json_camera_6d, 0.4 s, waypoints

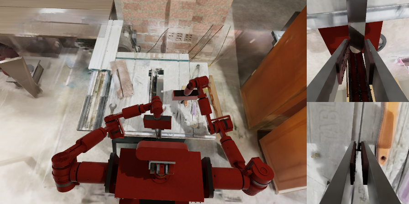R 196 0 1279, -6 33 94, 100 -3 7, 6. L 35 220 1165, 7 76 65, 99 4 -15, 19. Camera 1156, 1 -48 -88
{"right": {"position": [0.196, 0.000, 1.279], "rotation": [-0.049, -0.944, 0.327, 0.997, -0.028, 0.071], "gripper": 0.006}, "left": {"position": [0.035, 0.220, 1.165], "rotation": [0.141, -0.649, 0.748, 0.987, 0.039, -0.153], "gripper": 0.019}}

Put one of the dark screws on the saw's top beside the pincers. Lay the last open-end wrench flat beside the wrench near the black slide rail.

{"right": {"position": [0.218, -0.132, 1.333], "rotation": [-0.015, -0.989, -0.145, 0.999, -0.021, 0.043], "gripper": 0.000}, "left": {"position": [-0.108, 0.215, 1.152], "rotation": [0.129, -0.653, 0.746, 0.989, 0.026, -0.148], "gripper": 0.001}}
